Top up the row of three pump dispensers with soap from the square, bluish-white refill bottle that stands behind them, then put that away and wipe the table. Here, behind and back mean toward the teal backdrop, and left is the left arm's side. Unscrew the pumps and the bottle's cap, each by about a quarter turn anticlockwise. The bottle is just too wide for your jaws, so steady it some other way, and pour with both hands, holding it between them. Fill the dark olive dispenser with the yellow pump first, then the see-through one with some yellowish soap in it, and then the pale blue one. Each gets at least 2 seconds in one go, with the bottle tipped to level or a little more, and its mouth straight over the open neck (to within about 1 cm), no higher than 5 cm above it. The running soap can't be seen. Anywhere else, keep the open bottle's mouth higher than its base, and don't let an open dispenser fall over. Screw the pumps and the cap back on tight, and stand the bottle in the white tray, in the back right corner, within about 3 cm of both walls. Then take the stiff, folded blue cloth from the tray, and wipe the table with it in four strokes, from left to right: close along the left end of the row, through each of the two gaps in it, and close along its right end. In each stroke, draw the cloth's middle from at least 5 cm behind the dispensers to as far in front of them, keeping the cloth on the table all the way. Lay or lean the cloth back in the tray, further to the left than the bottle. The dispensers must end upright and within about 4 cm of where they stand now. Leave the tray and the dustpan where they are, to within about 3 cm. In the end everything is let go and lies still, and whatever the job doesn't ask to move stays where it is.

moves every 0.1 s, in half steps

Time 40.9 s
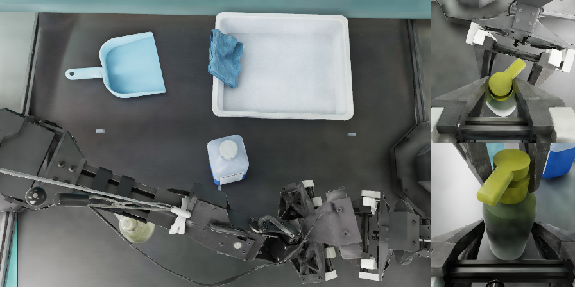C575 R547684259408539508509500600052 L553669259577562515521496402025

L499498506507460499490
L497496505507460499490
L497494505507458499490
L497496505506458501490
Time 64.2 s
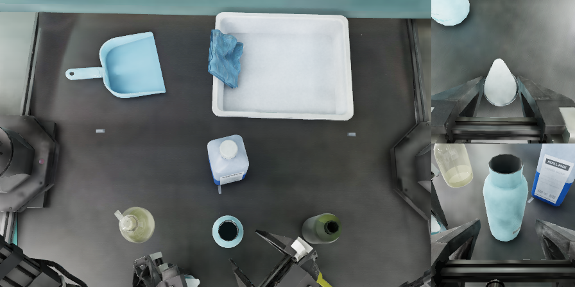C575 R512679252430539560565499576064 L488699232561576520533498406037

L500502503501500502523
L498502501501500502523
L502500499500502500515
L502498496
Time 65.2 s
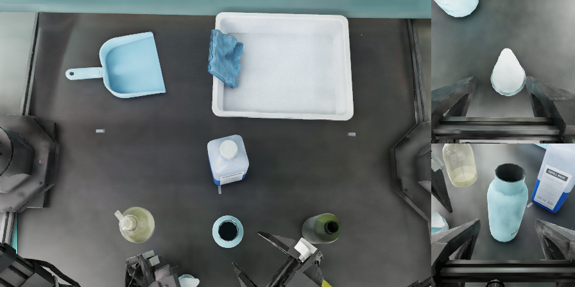C575 R513674250427539556558492581064 L483698233559577523535501407059

R518430488518462488500 L442400493499476493500
R502436499515458490500 L445406509499466493500
R488444507509458492500 L450414518499462493500
R469454515503458495500 L455420524498460491500
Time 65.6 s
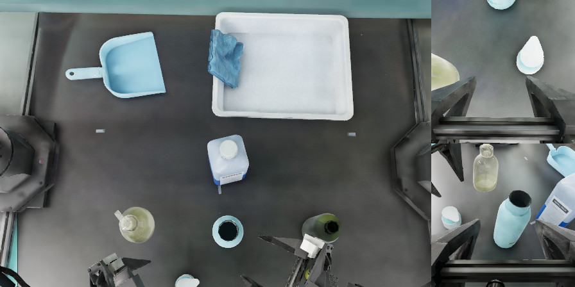C575 R513662247416539538534482592064 L471686237554575539554505416059

R456464525499458496500 L458424524497460490500
R442474530496458495500 L459430529497460490495
R436480526493458495500 L460432533497460490495
R431492523489458493500 L465436539498460488495
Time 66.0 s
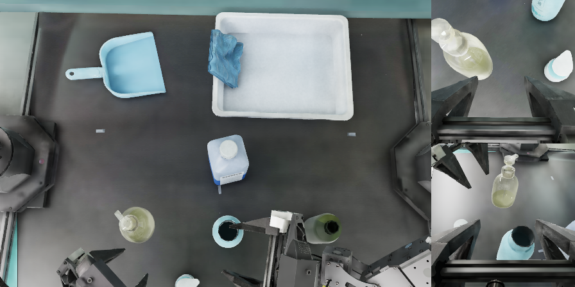C575 R502656250410542513508485599064 L463677244544572553573505432054

R431498523488458492500 L466440543498460488500
R428502523488458492500 L476442553500460490500
R428500523488458492500 L485442564500462490500
R452506514494472492500 L495458548498472491500
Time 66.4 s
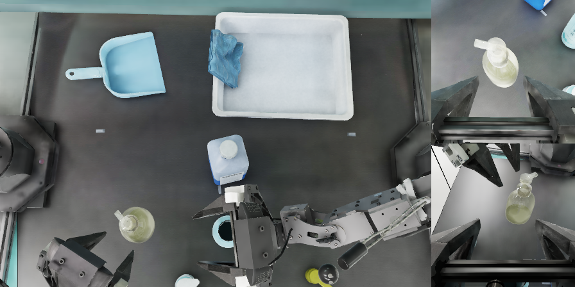C575 R489655254412546488482492598064 L458670253534569563587502451052

R454520517494474489500 L503472526498486494500
R447524515494468487500 L504484507498496494500
R439532527493460485500 L504486502
R438536538495460484500 L504486499496500495500
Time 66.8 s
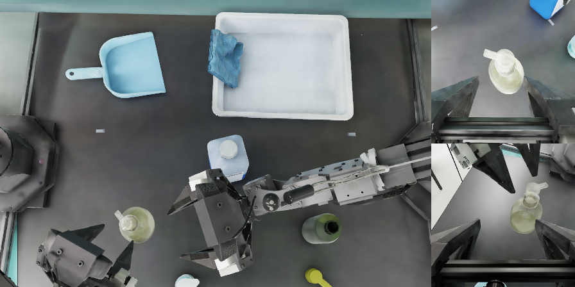C575 R480658255420551468461496592064 L458669255532569565589502454052

R442540537493460485500 L504486499496500495500
R448542535494460487500 L504490499
R453548534497458490500 L504492499
R457552533497458490500 L504496499
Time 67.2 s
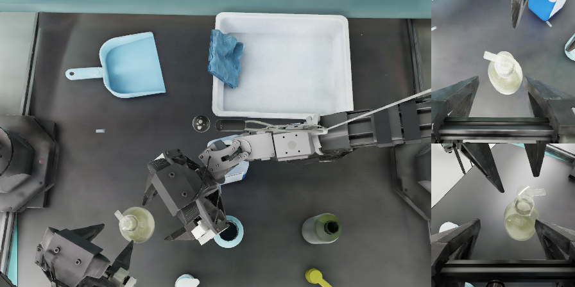C575 R471665260435556448438500578064 L458667255533569564589500454052

R463552530498460491500 L504496499
R470548527499466496500
R478542521499472496500
R486524514497484497500
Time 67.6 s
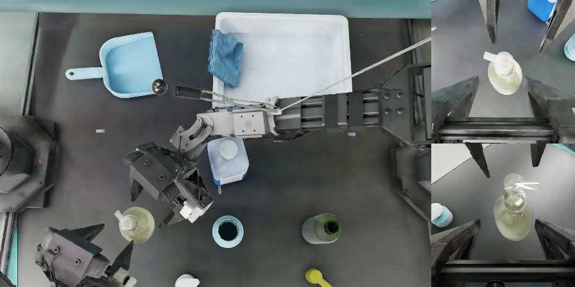C575 R466673263448558437423501564064 L458667255533569564589500454052

R488518510497488500500
R489518509496488501500
R490518510496488501500
R492518512497492500500
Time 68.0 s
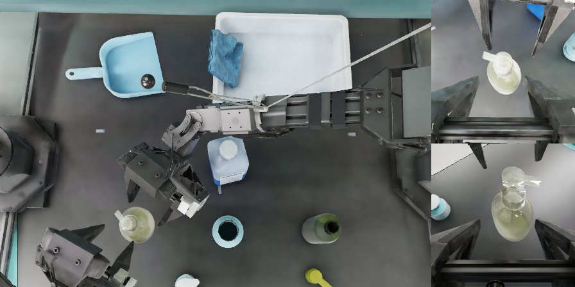C575 R465676264454558433418500557064 L458667255534569564589500454052

R490514513497492500500
R490514510497492500500
R493514511497492500500
R493512511497494500500
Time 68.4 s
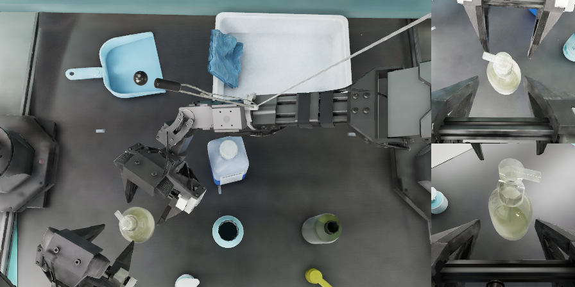C575 R464679264458559431415500552064 L458667255534569564589500454052

R496506511
R496500508
R496500508
R496498508
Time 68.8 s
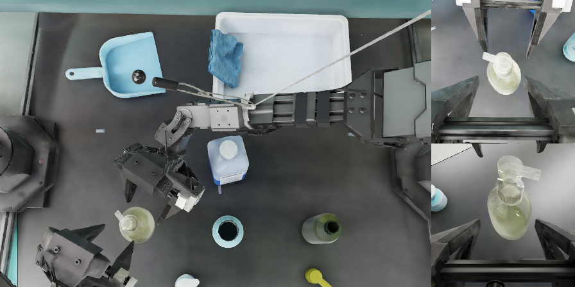C575 R464679264459559430414499551064 L458667255533569564589500454052

R496500508
R498498507
R497498503
hold
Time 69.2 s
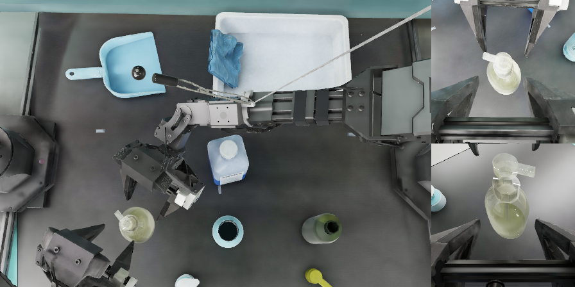C575 R463679265458558430414500551064 L458667255534569564589500454052

hold
hold
L508510509
L517518517
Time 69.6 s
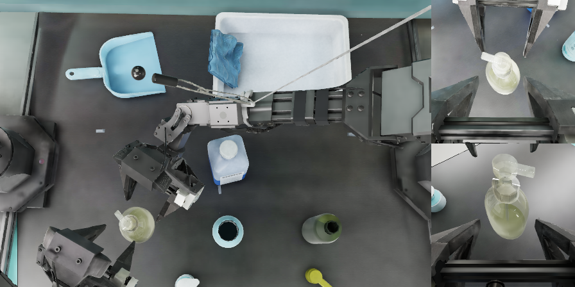C575 R463679265458558430414501552064 L459667255534570563589499454052

L516522523
L510524525
L506528523
L504526520
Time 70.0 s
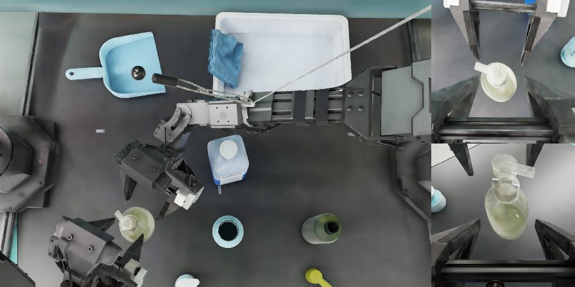C575 R463679265458558430414501552064 L462669258534570563589497454052

L502524519
L502524519
L501522514
L499524514505500503500
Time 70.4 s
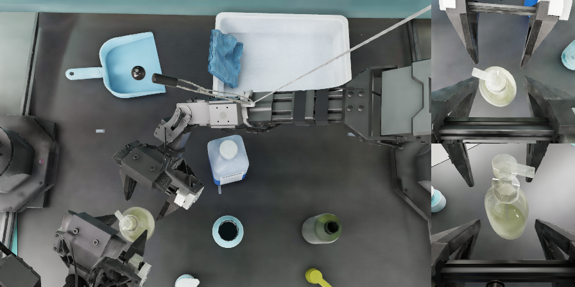C575 R463679265458558430414501552064 L463671260535570562589497454052

L500526516505500503500
L497522515505498503500
L497520513507498505500
L495518509507500505500
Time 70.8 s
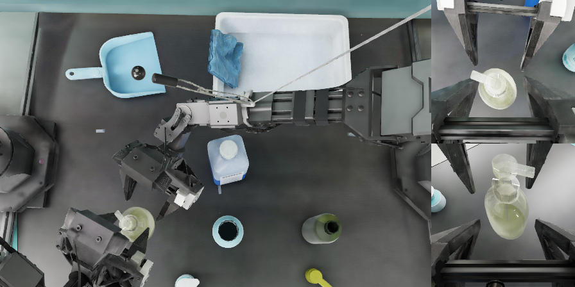C575 R463679265458558430414501552064 L464672261535570563589497454052

L495516509505500503500
L495514509505500503500
L495514507504500505462
L497512505504500505462
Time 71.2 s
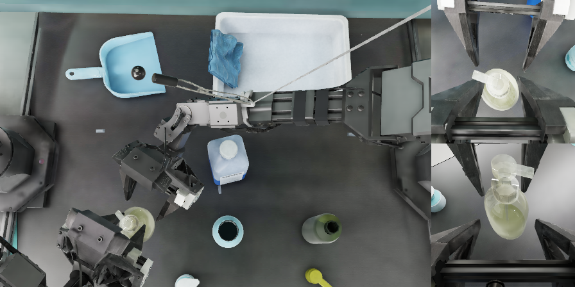C575 R463679265458558430414501552064 L463673261534569563589498454034

L497508505503500503476
L498506504501500502485
L498506501501500502485
L497506503501500502485
L498506501
L498506501
L498506501
L498506501
L496506501
L496506501
L496506501
L496506501
L500506500500514503490
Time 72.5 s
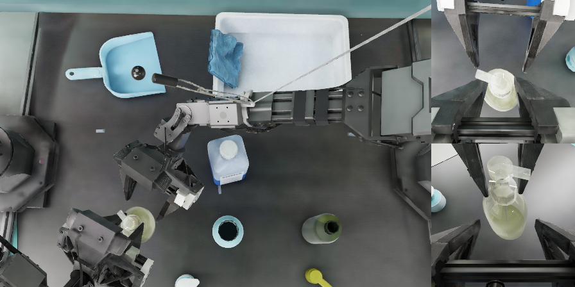C575 R463679265458558430414500552064 L463673262535569564588499453030

L500506500500528503490
L499506498500536503490
L498506494498540501490
L496506493500542503490
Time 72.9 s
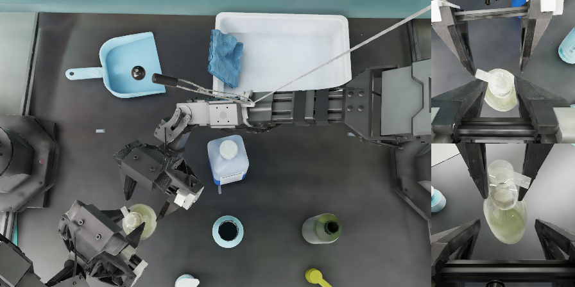C575 R463679265458558430414500552064 L465673263547568556577499437030

L496504493500542503490
L497504490498542501490
L494506489498542501490
L494506489500544503490
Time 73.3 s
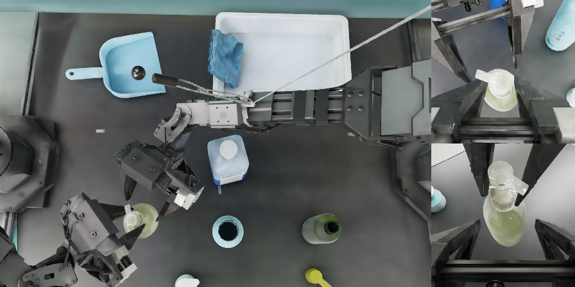C575 R463679265458558430414500552064 L465673262559568543560499420030

L494506487500544503490
L494506489500542503490
L495506491500540503490
L495506494497526503490
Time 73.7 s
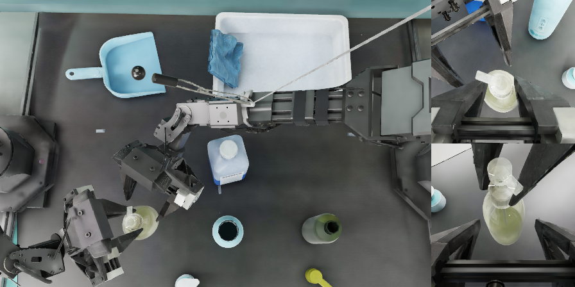C575 R463679265458558430414500552064 L466673261567568528539499408030

L493506495498514504490
L493506495500506503490
L493508495
L493506495
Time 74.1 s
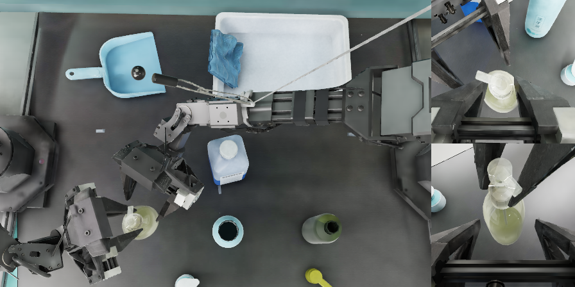C575 R463679265458558430414500552064 L466673261568568526536499407030

L493508495
L493506495
L493506495
L493506495
R497512490 L493506495
R493520482 L493506495
R491522479 L493506495
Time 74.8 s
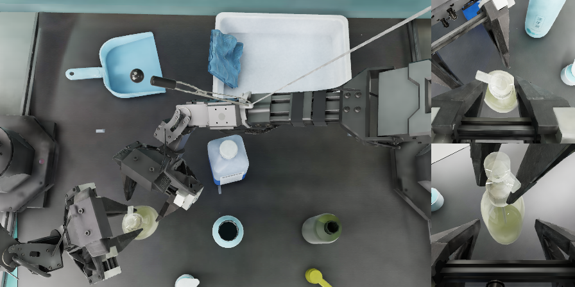C575 R463682265458558430415501552064 L466673261568568526536499407030

R488518476 L493506495
R488512476 L493506495
R489508478 L493506495
R491508479 L493506495
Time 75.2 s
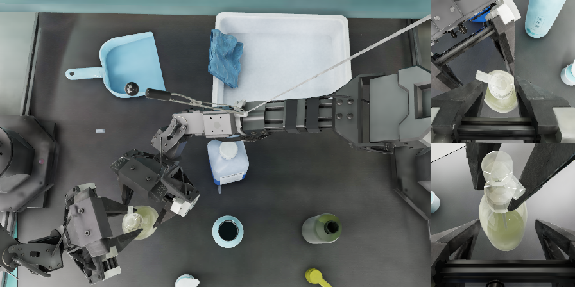C575 R461684262458558430414501552064 L466673261568568526536499407030

R493504482 L493506495
R493506482 L493506495
R492504484 L493506495
R493502485 L493506495
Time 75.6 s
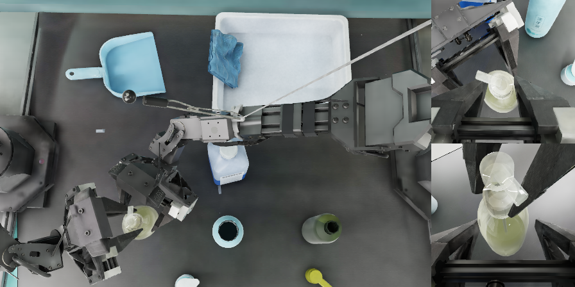C575 R460686261458558430414500552064 L466673261568568526536499407030

R496500488 L493506495
R497500490 L493506495
R498496491 L493506495
R498496491 L493506495
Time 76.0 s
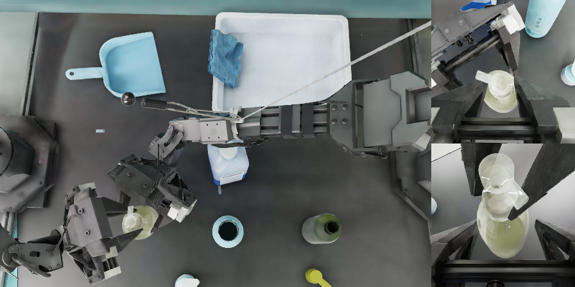C575 R460686260458558430414500552064 L466673261568568526536499407030

R499496493 L493506495
R499498496498500501472 L493506495
R499498498498500501472 L493508495
R500498500500500500483 L493506495
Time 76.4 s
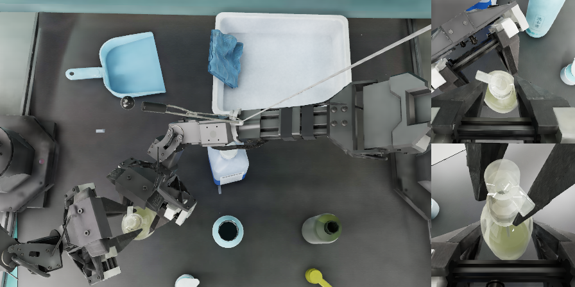C575 R460686259458557429414501551049 L465673261568568526536499407030

R501500504500500500487 L495506497
R500500503500500500487 L495506497
R501500504500500500487 L495508497
L495506497
L495506497
L495506497
L495506497
L495506497
L495506497
L495506497
L495506497
L495506497500486503490
L494506499500470503490
L492508499500460503490
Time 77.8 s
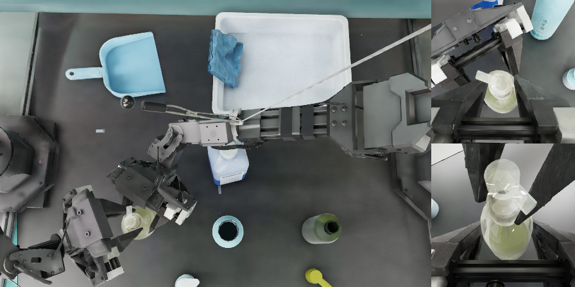C575 R460686259458557429414501551049 L465673261566568533545499411030

L493508498498456504490
L493506498498456504490
L492508496498454504490
L492508496500456503490
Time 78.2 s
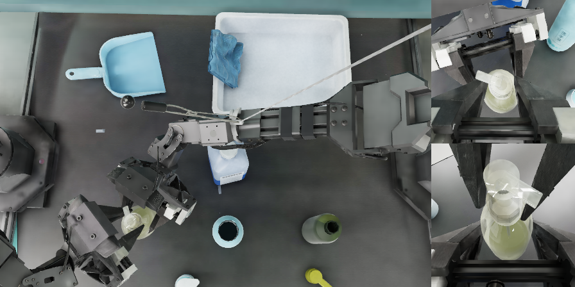C575 R460686259458557429414501551049 L465673262555568549567499426030

L492508499500456503490
L492508496498456504490
L492508496498454504490
L492508496497454503490
